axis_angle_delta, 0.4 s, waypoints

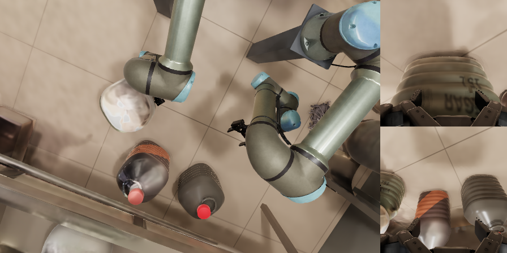R -479 -282 458, -62 30 -72, -43 -90 0, 88. L -503 185 147, -45 34 -82, -62 -79 1, 87. Camera -314 85 1531, -18 -14 -97, 43 -90 5

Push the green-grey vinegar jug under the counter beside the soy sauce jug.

right position: 0.0 0.0 0.0
left position: 0.2 -0.7 -2.7; rotation: -0.01 0.82 -0.58 0.9; gripper: 8.7
